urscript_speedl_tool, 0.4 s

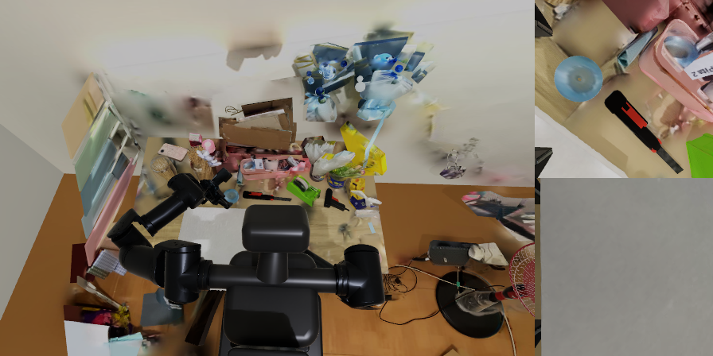R -22 1317 375, -38 93 2, 4 0 100, 107. L -216 1225 570, 34 90 29, 64 0 -77, 106. Camera 1318, -1 88 48, 100 2 0

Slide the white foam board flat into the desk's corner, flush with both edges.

speedl(in_tool([0.036, -0.001, 0.015, 0.00, 0.02, 0.01]), a=5) # right
rq_move(0) # right
speedl(in_tool([0.000, 0.000, 0.000, 0.00, 0.00, 0.00]), a=5) # left
rq_move(0) # left
